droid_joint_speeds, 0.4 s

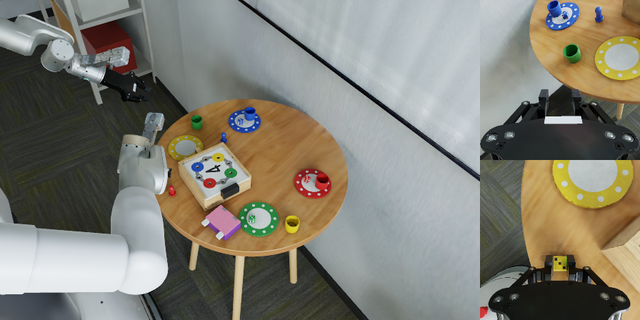R joints 59 11 -93 -79 81 41 -26, 409 110 19, 31 39 -87, 78 -62 0, 15. L joints -34 82 66 -109 -52 14 7, 466 325 141, 74 -20 -64, -51 -79 -34, 26. Camera 223 -614 911, 35 56 -75, 86 -51 2

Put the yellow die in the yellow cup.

[0.14, 0.21, 0.23, -0.31, 0.32, 0.25, -0.28, 0.87, 0.00, 0.00, 0.00, 0.00, 0.00, 0.00, 0.00, 0.61]
